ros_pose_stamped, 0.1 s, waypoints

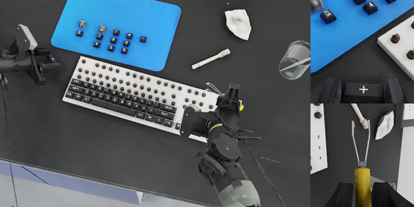R 468 -133 162, 79 -7 -60, 60 2 80, 13. L 544 350 39, 51 -58 -63, -71 -70 6, 36. Camera 114 -38 990, 36 8 -93, 21 -98 0
right_pose: {position: {x: 0.4678, y: -0.1332, z: 0.1621}, orientation: {x: 0.640, y: 0.626, z: 0.288, w: 0.340}}
right_gripper: {position: 0.0134}
left_pose: {position: {x: 0.5437, y: 0.3502, z: 0.0394}, orientation: {x: 0.838, y: -0.337, z: 0.384, w: 0.192}}
left_gripper: {position: 0.0361}

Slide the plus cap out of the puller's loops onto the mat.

right_pose: {position: {x: 0.4668, y: -0.1308, z: 0.1551}, orientation: {x: 0.821, y: 0.361, z: 0.391, w: 0.206}}
right_gripper: {position: 0.0000}
left_pose: {position: {x: 0.5418, y: 0.3498, z: 0.0154}, orientation: {x: 0.830, y: -0.351, z: 0.383, w: 0.202}}
left_gripper: {position: 0.0000}
